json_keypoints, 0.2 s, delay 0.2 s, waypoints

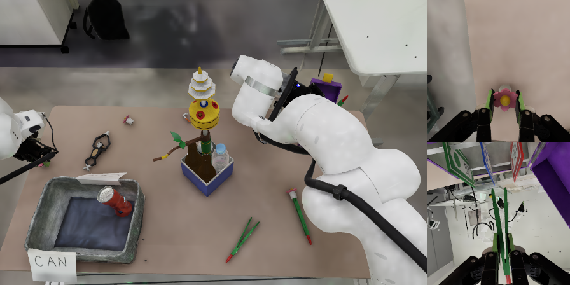R 619 -397 159, -21 -90 -37, 97 -25 6, 14. L 517 561 27, 0 -1 -100, -7 -100 1, 33. Camera 28 -5 952, 51 -2 -86, -2 -100 0
{"right": {"points": [644.7, -288.2, 203.0, 602.5, -392.4, 157.6, 635.4, -401.0, 159.6]}, "left": {"points": [517.0, 561.6, 146.7, 515.2, 534.3, 26.8, 519.1, 587.7, 26.6]}}

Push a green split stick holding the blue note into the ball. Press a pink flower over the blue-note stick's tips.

{"right": {"points": [640.0, -288.0, 192.6, 597.9, -392.3, 147.6, 630.0, -400.8, 149.5]}, "left": {"points": [518.4, 562.7, 146.8, 517.3, 552.2, 26.8, 518.8, 572.1, 26.7]}}
